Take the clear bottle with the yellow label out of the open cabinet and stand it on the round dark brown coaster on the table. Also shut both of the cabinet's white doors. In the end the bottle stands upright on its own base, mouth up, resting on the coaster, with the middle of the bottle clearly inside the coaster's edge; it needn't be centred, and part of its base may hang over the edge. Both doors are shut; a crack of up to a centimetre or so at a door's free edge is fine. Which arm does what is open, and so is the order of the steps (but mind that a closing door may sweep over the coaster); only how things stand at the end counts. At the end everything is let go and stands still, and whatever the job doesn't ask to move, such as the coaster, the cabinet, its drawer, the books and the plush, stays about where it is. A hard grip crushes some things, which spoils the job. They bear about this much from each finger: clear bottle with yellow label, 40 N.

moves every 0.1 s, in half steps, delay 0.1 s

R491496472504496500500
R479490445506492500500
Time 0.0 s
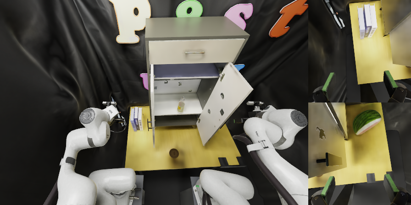C550 R650685361501588548600500498091e596634221 L434688364502589546600499498091e447642215

R477488433508490500500
R456486420510486500500
R438486417510484500500
R422486418510482500500
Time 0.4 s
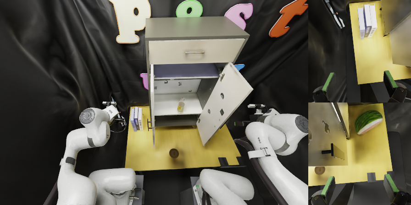C550 R646683353498586550600501502091e593641214 L434688364502589546600499498091e447642215

R409488432510482500500
R399490447510482500500
R392492457508484500500
R416496470506488500500
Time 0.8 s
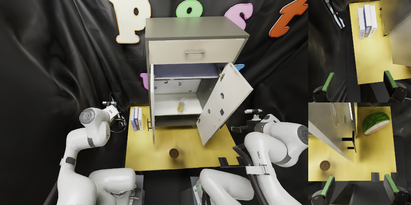C550 R634682346495584553599500510091e590653204 L434688364502589546600499498091e447642215

R415498480504490500500
R409498488504490502500
R396498493502488504500
R416496494502490504500
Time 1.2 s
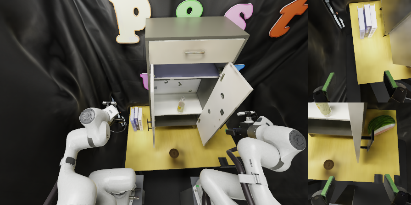C550 R623681345493583555599498515091e588660200 L434688364502589546600499498091e447642215

R414498500502490504500
R410498506502490504500
R399500513502490504500
R422500510502492504500
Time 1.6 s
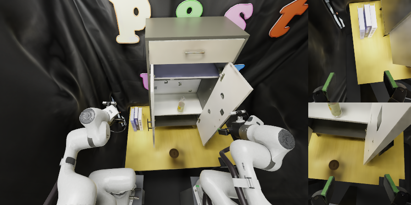C550 R611681346490583555598498520091e591663198 L434688364502589546600499498091e447642215

R425502524502494504500
R426502538504494504500
R416506550504494504500
R436506541502496504500
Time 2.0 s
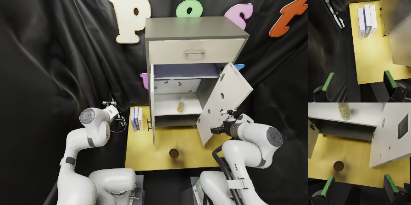C550 R601682350488582556597499523091e594662199 L434688364502589546600499498091e447642215

R441510553500496504500
R445510565502496504500
R440512577
R451512563e508422550
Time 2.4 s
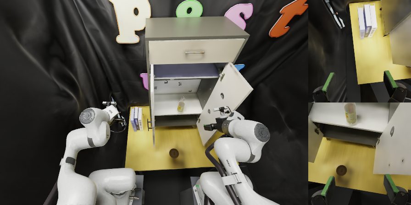C550 R593683357486581557597499525091e598655202 L434688364502589546600499498091e447642215

R455516568498498502500
R460512578
R458510590500498504500
R464506572
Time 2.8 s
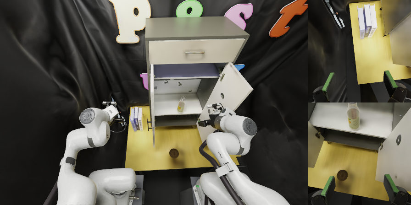C550 R588686366486580558597498526091e599645210 L434688364502589546600499498091e447642215

R464508578
R462510584500498504500
R459512596
R466510576
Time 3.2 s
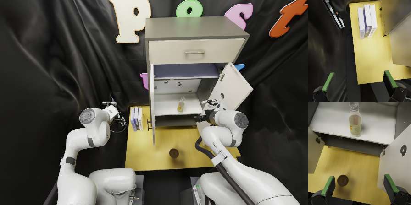C550 R584689376485580558596498527091e600634220 L434688364502589546600499498091e447642215

R466514582500500504500
R464514588
R461514598504500504500
R466512578
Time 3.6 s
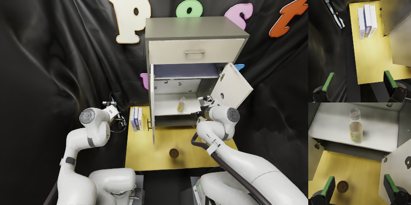C550 R581691386485579559596498527091e600626233 L434688364502589546600499498091e447642215

R466516582
R466516588502502506500
R463518598504502506500
R470514580504502506500
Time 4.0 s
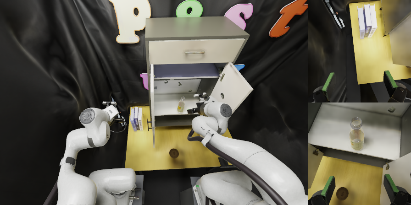C550 R577695397484578561596499527091e599620246 L434688364502589546600499498091e447642215

R468518584
R468520588504502504500
R467518592506502504500
R470516580504502504500
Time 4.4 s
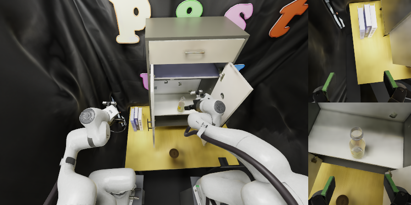C550 R574698407484577562596498526091e598616258 L434688364502589546600499498091e447642215

R472516574504502506500
R475512565504502506500
R477508559504502504500
R483506553
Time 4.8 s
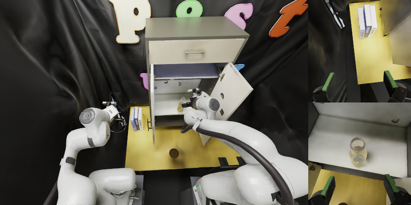C550 R571701415484576563597499525091e596615269 L434688364502589546600499498091e447642215

R484504547504500504500
R486502541
R486500537
R490500535
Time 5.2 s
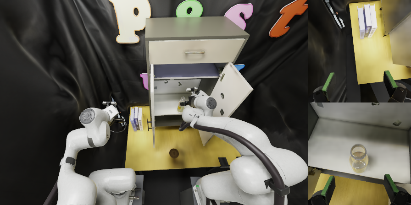C550 R569703420484575564597500525091e596615275 L434688364502589546600499498091e447642215

R494500532504500500500
R494500532
R495498526
R495496520
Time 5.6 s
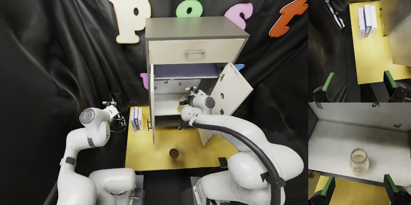C550 R569704422484575565597500524091e595615278 L434688364502589546600499498091e447642215

R495494516
R495492514
R495492512
R497494510
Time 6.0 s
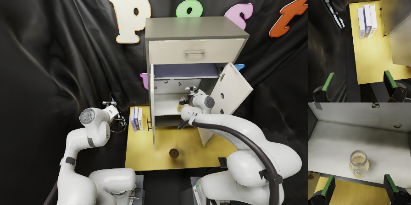C550 R569704423484574565597500524091e595615279 L434688364502589546600499498091e447642215

R496496506
R498500504
hold
hold
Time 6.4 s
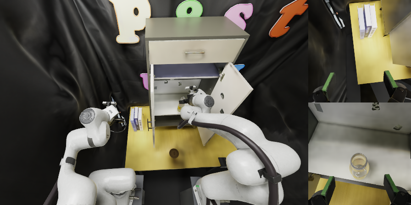C550 R568703425484574565597500524091e595615280 L434688364502589546600499498091e447642215

hold
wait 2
R495520518
R490540539
R490540539
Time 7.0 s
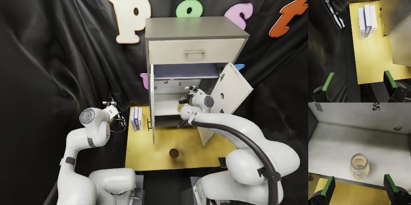C550 R568704426484574566597499525091e594616282 L434688364502589546600499498091e447642215

R489552551
R491554557
R494542548
R494538544
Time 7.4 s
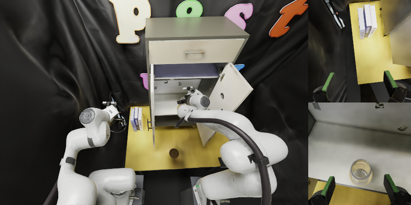C550 R566712432484574565597499525091e592617291 L434688364502589546600499498091e447642215

R496532540
R498524532
R497518526
R497510516502500502460
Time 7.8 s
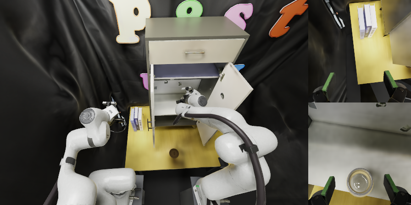C550 R565717436484574565597499525091e591619298 L434688364502589546600499498091e447642215

R497502510502500502460
R498498506500502502460
R502496504500502502460
R504498502500502502460
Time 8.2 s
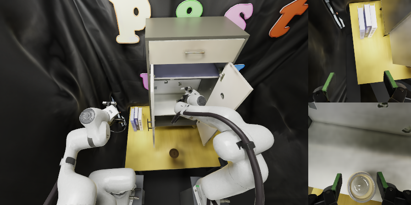C550 R564717437483574566597499526059e590620299 L434688364502589546600499498091e447642215

R506498502500502502460
R506500502500502502460
R504500500500502502461
R500500500500500500461
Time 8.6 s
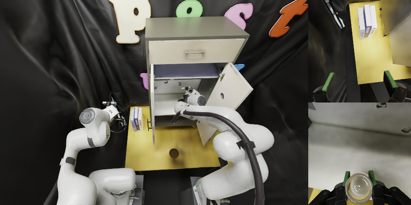C550 R565717437483574566597500525039e590620299 L434688364502589546600499498091e447642215

R498500500500500500462
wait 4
R500490500
R500480500
R500466500
R502454496
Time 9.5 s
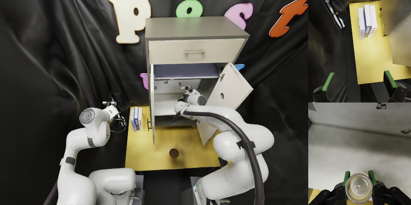C550 R565715438484573566597499525039e590620299 L434688364502589546600499498091e447642215

R502462492
R501474486
R501488482494500502490
R501496482494500502490
